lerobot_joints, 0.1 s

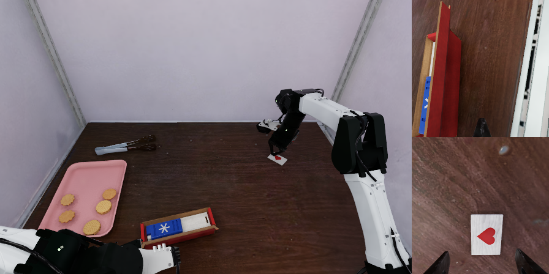R joints 12 141 129 -69 -5 -38, 498 -281 58, 12 11 -99, 76 -65 2, 65. L joints -91 69 33 -16 -25 1, 67 106 91, 41 -55 -72, -91 -23 -35, 0. Camera -161 -2 665, 77 0 -64, 0 -100 0
{"right_j1.pos": 12.0, "right_j2.pos": 140.6, "right_j3.pos": 128.8, "right_j4.pos": -69.5, "right_j5.pos": -5.4, "right_j6.pos": -37.6, "right_grip.pos": 70, "left_j1.pos": -90.5, "left_j2.pos": 68.8, "left_j3.pos": 32.5, "left_j4.pos": -16.4, "left_j5.pos": -25.0, "left_j6.pos": 0.8, "left_grip.pos": 0}

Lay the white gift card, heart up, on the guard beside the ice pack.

{"right_j1.pos": 11.2, "right_j2.pos": 142.1, "right_j3.pos": 128.8, "right_j4.pos": -69.8, "right_j5.pos": -5.1, "right_j6.pos": -36.0, "right_grip.pos": 70, "left_j1.pos": -90.5, "left_j2.pos": 68.8, "left_j3.pos": 32.5, "left_j4.pos": -16.4, "left_j5.pos": -25.0, "left_j6.pos": 0.8, "left_grip.pos": 0}
